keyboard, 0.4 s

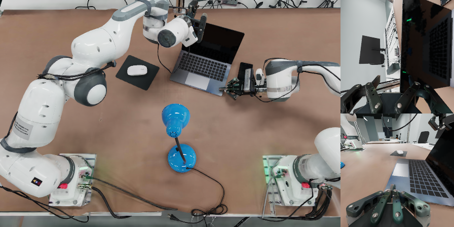R 263 1011 474, -87 47 16, 18 0 98, 0. L 111 814 786, 40 48 78, -12 87 -47, 85. Camera 1036, -2 95 32, 100 2 0

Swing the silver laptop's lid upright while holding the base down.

R> d12 r45 s3 L> a12 r16 s24 x1
